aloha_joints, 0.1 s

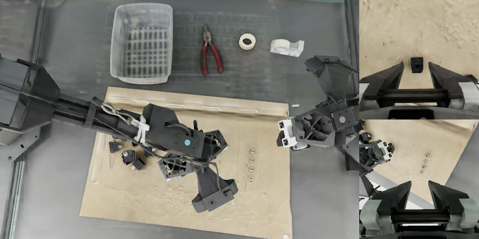R joints 10 -32 50 -1 46 90, -51 -205 161, -8 43 -90, 19 -88 -44, 28. L joints -9 35 -9 0 64 50, -81 -13 27, -1 0 -100, -51 86 1, 45. Camera -168 -18 788, 24 5 -97, 4 -100 -4
[-0.164, 0.611, -0.155, -0.004, 1.112, 0.875, 0.70, 0.182, -0.555, 0.870, -0.010, 0.796, 1.563, 0.44]

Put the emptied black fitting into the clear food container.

[-0.155, 0.628, -0.144, -0.007, 1.108, 0.881, 0.69, 0.182, -0.555, 0.870, -0.010, 0.796, 1.563, 0.44]
